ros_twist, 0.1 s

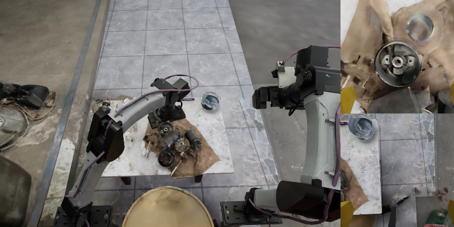R 279 -362 313, 47 -2 -88, -3 -100 0, 94. L 356 -7 90, 14 4 -99, 34 -94 1, 94. Camera -122 -24 846, 57 0 -82, -3 -100 -2

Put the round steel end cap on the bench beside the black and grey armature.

right_twist: {linear: {x: 0.000, y: 0.000, z: 0.000}, angular: {x: 0.00, y: 0.00, z: 0.00}}
right_gripper: {position: 0.094}
left_twist: {linear: {x: 0.000, y: 0.000, z: 0.000}, angular: {x: 0.00, y: 0.00, z: 0.00}}
left_gripper: {position: 0.094}
